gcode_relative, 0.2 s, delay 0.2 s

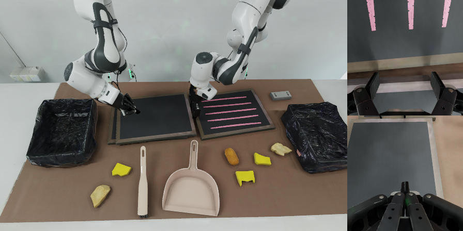R 501 -214 136, -7 61 -79, 99 10 -1, 0. L 428 65 34, 4 -6 -100, 100 8 4, 81. Camera 1092 -55 889, -60 1 -80, 2 100 0

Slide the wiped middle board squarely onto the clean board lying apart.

T1 G91 G1 X0.0 Y0.0 Z0.0 A0.0 B0.0 C0.0 S0.0
T2 G91 G1 X2.5 Y18.2 Z10.3 A1.2 B-1.8 C0.2 S80.3
